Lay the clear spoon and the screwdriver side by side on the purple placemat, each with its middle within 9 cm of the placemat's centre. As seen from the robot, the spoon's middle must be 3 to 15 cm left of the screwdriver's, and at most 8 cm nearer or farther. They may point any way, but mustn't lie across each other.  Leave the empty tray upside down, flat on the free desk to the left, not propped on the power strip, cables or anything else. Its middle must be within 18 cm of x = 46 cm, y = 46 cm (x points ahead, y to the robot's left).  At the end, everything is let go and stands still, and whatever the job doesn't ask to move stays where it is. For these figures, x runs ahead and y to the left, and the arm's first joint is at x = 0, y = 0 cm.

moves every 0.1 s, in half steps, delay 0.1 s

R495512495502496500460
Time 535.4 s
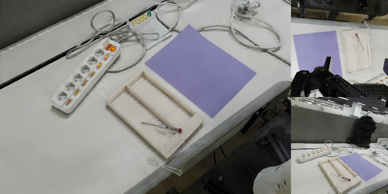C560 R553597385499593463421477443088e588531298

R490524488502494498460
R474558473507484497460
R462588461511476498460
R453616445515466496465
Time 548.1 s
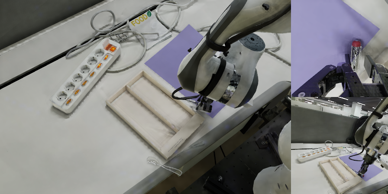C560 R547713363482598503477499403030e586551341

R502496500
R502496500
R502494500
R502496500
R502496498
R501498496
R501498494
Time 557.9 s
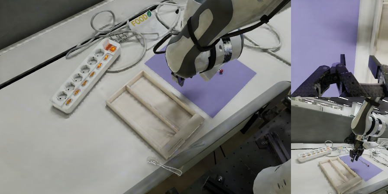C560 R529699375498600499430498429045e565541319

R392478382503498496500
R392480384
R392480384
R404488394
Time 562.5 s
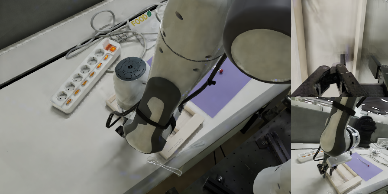C560 R493715340501600500431500428045e541552314

hold
R500498500502498500460
R500498500502498500460
R500498500500498500460
R500498498500500500470
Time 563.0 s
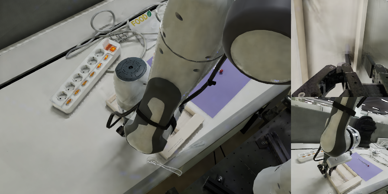C560 R493715340501600500431501427020e541552313

R500498500500500500480
R500498500500500500490
R500498500500500500493
R500498500500500500493
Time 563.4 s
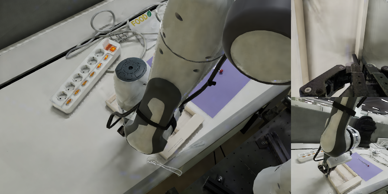C560 R493715340501600500431501427006e542551313

R500498500500500500493
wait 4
R500482500
R500466500
R497426495493500507493
R495390491486500510493
R485360479477500518493
R478340476470498523493
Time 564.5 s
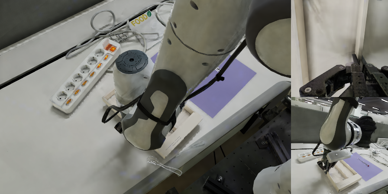C560 R491706340496600498431496428006e548547312

R462344463464498532493
R450354451459496538493
R433374440454496543493
R420386434451496546493
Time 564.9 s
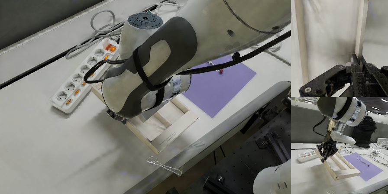C560 R484685335480596481432472432006e563537306

R404396435449496550493
R393402435448496552493
R385408438448496554493
R381412437448498554493
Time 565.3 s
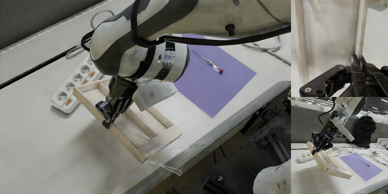C560 R474670325461582459442443442006e567535302

R379424439448500556493
R374438440448500556493
R372456442448500556493
R370470443445500558493
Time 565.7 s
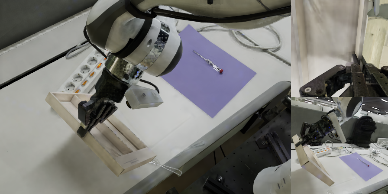C560 R458659312442555440461417461006e564538308

R367490447445502558493
R364506450443504559493
R362520454443506561493
R359528456441508561493e399680653
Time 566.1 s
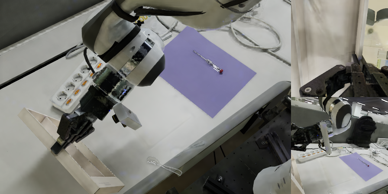C560 R444660301434524429483403483006e554549323

R360536462443508559493e395704636
R362544464445510558493
R378546475455510549493
R397546486463510540493
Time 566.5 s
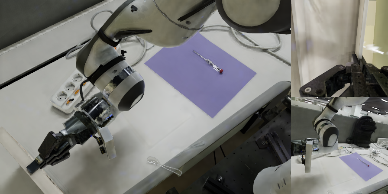C560 R430666291432490427506400508006e542571338

R422536505473510528493
R442526516482510521493
R459508523489508516493
R470498523494508511493
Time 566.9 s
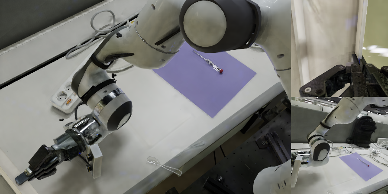C560 R423672289432477430515403518006e536588343

R476494520496506510493
R479494517497504508493
R481494515497504508493
R483494513497504508493
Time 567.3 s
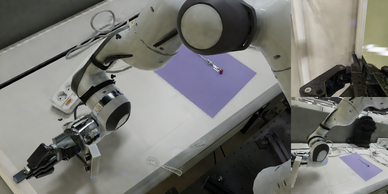C560 R422672290432476431516403518006e535590344

R486494512497504508493
R491496507497504506493
R495498505
hold
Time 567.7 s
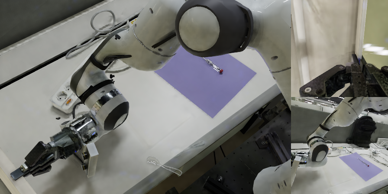C560 R420672291432473432519404519006e535592344

hold
R498496502
hold
hold
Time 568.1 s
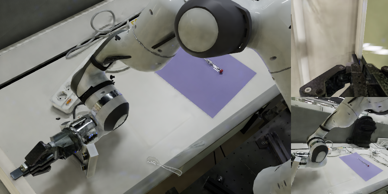C560 R420672292431473433520404519006e535592344

hold
hold
hold
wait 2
R504498501505498495540
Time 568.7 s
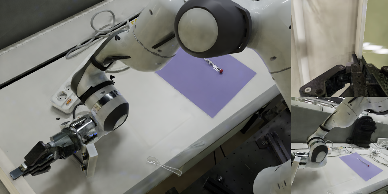C560 R420672292431473433520404519006e535592344

R506498503510498490540
R511498506519498481540
R517504509525500472540
R524506512533500461540
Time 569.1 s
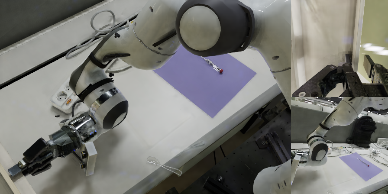C560 R419671292430476432518403515033e535589343

R530508515538498454531
R537512519541498448522
R539516521544498447512
R550532527544500447500
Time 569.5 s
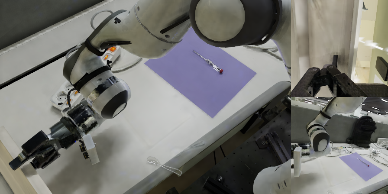C560 R421672295428505430498400495070e538573337

R559546534544500447500
R564562539543500449500
R568574544541500450500
R564580543536500455500
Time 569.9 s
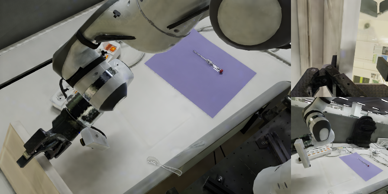C560 R426678300432531434479405476070e540563329

R560586541533500459500
R552590537528500464500
R547594534524500468500
R540592529521500471500
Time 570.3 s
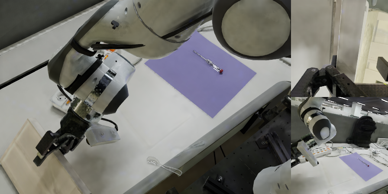C560 R433689305439553441464415462070e539560324

R534596526517500474500
R525590521514500478500
R517586519511502482500
R509572520509502485500
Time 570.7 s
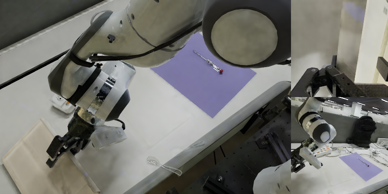C560 R438699307444563445457422455070e536562323

R506560521506502489500
R511544528506502491500
R518534536506502491500
R525526541510500490500
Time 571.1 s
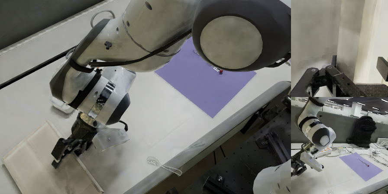C560 R440705309446566447454424454070e534565324

R531520542510500488500
R537510543515500482500
R544498542518502479500
R551466543523502472500
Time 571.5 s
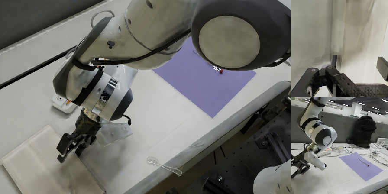C560 R443707316449570450451429449070e535563323

R557436544528502466500
R551408535525502470500
R542392526522504477500
R538410517515504484500
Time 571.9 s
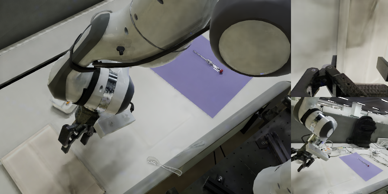C560 R447696321458580458444441442070e539555316

R536436512510504488500
R535472508506502489500
R532496505504502490500
R526508504501502492500
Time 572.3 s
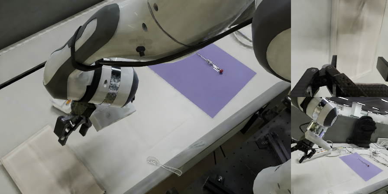C560 R449687322460583462442444440070e545548311

R520510503501502492500
R515508505501502494500
R513508504501500494500
R511506504
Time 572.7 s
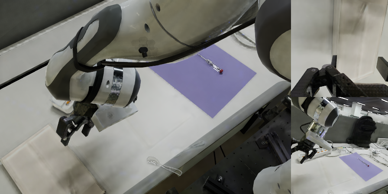C560 R450688322461584462441445441070e545548310

R508504503
R504502503
hold
hold
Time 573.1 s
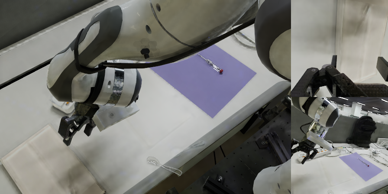C560 R452689322462584462440446440070e545548310

hold
R512500500505496497469
R524504500509492493469
R559508498525478486473
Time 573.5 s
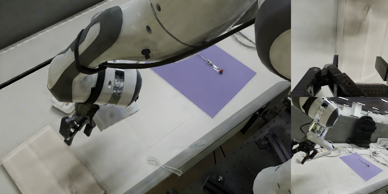C560 R452689322463585462440447439060e545547310

R588512497536466478484
R621518494551454472494
R644520490560448470500
R653526484557450473500
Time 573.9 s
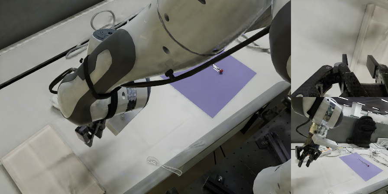C560 R469693323485596477451472418039e548544304

R654530478550456478500
R642536474537468486500
R632542474528476493500
R614544473516486499500
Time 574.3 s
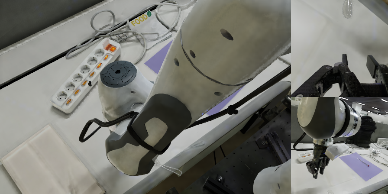C560 R491699319499600497467497406039e551541297

R602546475510492504500
R572536482505496505500
R549528488503496507500
R519518495503498507500
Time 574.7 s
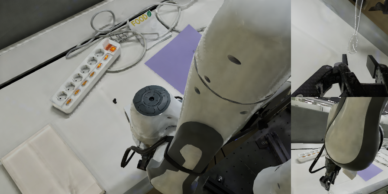C560 R505705315500600501469501405039e552540296

R504512503
R495510507
R490508509
R488508508
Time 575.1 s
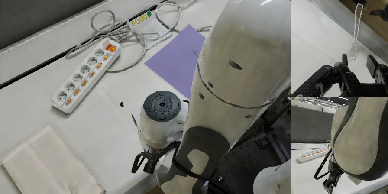C560 R507705314499600502469501405039e551540296

R491508507
R493508507
R495508507
R495506507
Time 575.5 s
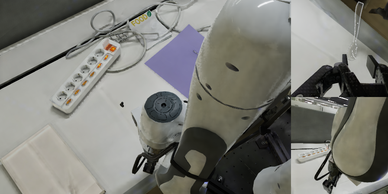C560 R507706314497600502470501405039e550541296

R493502505
R494500501
R496498499
hold
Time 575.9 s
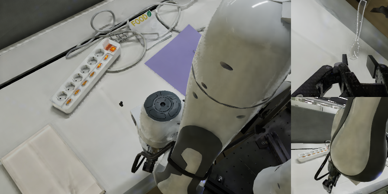C560 R506707315497600502470501405039e549541297

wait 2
R502504498
R504510499498504498500
R504514499
R504520501498506500500
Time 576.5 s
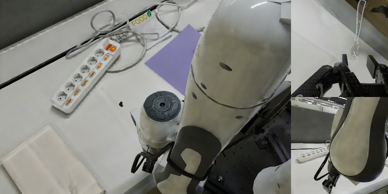C560 R506707315497600502470501405039e549542297

R502522502500508500500
R501522504500508500500
R501522504500508500500
R500522502500508500500
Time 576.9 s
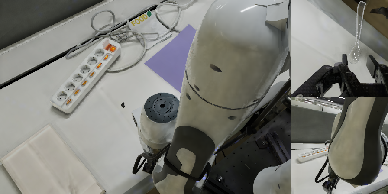C560 R507710315498600501467501406039e547543298

R500520502500508502500
R498522502500506502500
R498522502
R498522502
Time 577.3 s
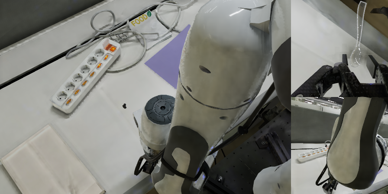C560 R507713315498600501465500406039e544546300

R498520502
R498520502
R498520502
R498520502
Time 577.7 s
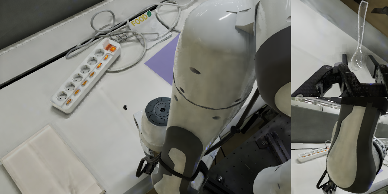C560 R507715315498600501465500406039e541548302

R498520502
R498520502
R498520502
R498522502
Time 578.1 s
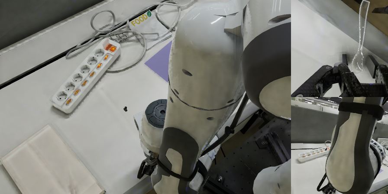C560 R507717315497600501464500407039e539549303

R500500500
hold
hold
hold
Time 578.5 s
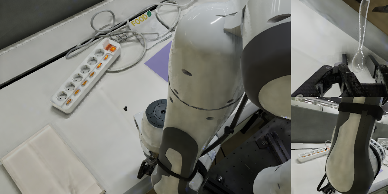C560 R507717315497600501464500407039e539549303

R500500500500500500461
R500500500500500500461
R500500498500498500465
R505496497500498500475
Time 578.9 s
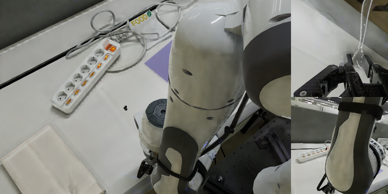C560 R507716315497600502464500407022e540549303

R505496497500498498481
R504496499500498498481
R504496499500498498481
R504496499
R504496499
R504496499
R504496499
R504496499
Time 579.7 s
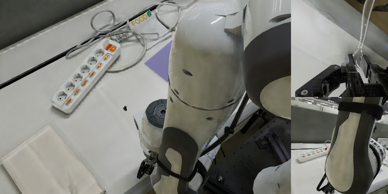C560 R507716315497600502464500407019e540549302

R504496499
R504498499
R502498500
hold
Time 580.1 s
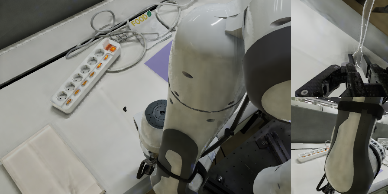C560 R507716315497600502465501406019e540549302

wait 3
R500480500
R500464500
R483432513500502502490
R469406525
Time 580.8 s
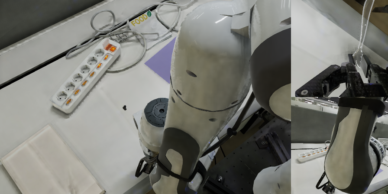C560 R507713316498600502464501407019e544546300

R488412571498508500490
R514430610496514499490
R540458643496518497490
R557482662497520495490
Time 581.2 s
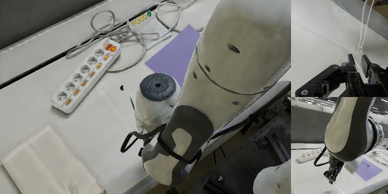C560 R506703325498600501460500408019e553540298

R564496669497522495490
R562502669497522495490
R561506667497522493490
R558510668497522493490
